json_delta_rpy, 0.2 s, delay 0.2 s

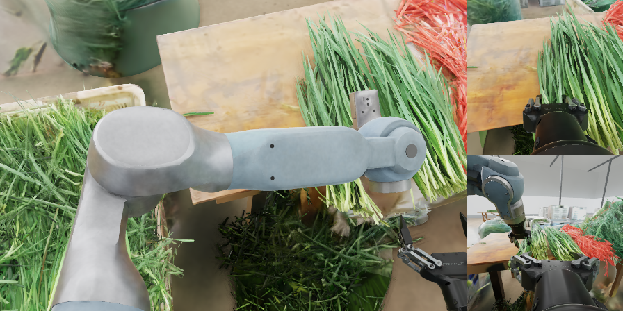R 424 -209 116, 96 15 -23, 15 -99 0, 104. L 597 -48 28, 49 12 -87, 24 -97 0, 46. Camera 171 106 820, 42 5 -91, 12 -99 0

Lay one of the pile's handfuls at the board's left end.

{"left": {"position": {"x": -0.5, "y": -0.2, "z": -0.4}, "grip": 0.41}}
